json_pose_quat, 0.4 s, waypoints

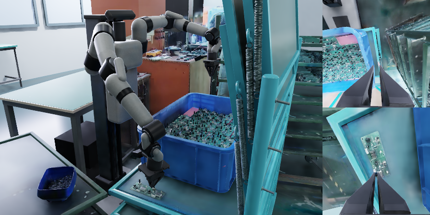R 408 -309 51, -16 6 -98, 25 97 1, 5. L 278 460 313, 1 4 -100, 6 100 4, 14. Camera 916 -975 666, -54 77 -34, 82 57 0
{"right": {"position": [0.408, -0.309, 0.051], "rotation": [0.085, -0.124, -0.988, -0.017], "gripper": 0.005}, "left": {"position": [0.278, 0.460, 0.313], "rotation": [0.007, 0.029, 0.999, 0.018], "gripper": 0.014}}

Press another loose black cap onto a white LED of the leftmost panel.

{"right": {"position": [0.407, -0.308, 0.043], "rotation": [0.085, -0.123, -0.989, -0.017], "gripper": 0.000}, "left": {"position": [0.278, 0.461, 0.312], "rotation": [0.006, 0.031, 0.999, 0.017]}}
